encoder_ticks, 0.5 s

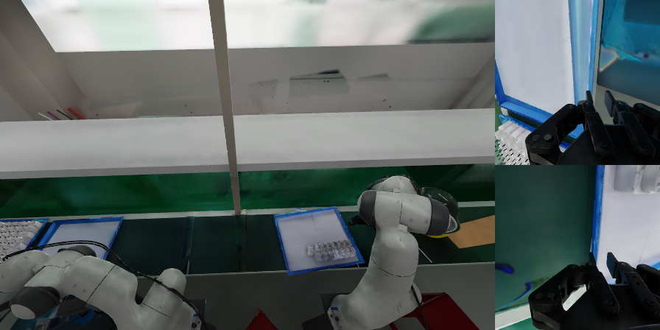R joints 17 24 -51 -135 57 123 -81, 413 -559 65, 11 47 -88, -9 88 46, 24. L joints 68 58 27 -69 -58 117 19, 157 1149 67, 44 5 -90, -90 -3 -44, 24. Camera -100 75 1142, 69 -2 -72, -3 -100 -1
2242,2318,1472,511,2693,3444,1123,24,2818,2709,2359,1268,1392,3380,2263,24

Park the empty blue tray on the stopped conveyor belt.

2231,2367,1515,517,2748,3466,1097,25,2820,2761,2346,1316,1386,3396,2251,25
